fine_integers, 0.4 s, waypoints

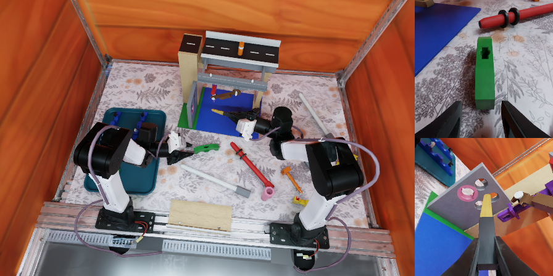R 382 -44 158, 39 91 -11, 56 -14 82, 14. L 285 108 32, 25 -89 -37, -96 -26 -2, 36. Camera -135 19 940, 47 2 -88, 8 -100 2
38163,-4445,15809,-10853,-19639,-19971,1385,28533,10842,3211,17101,-13258,11778,3644

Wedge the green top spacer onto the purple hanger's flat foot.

38163,-4445,15804,-10883,-19641,-19978,0,29232,9992,2866,17061,-13275,11825,3644
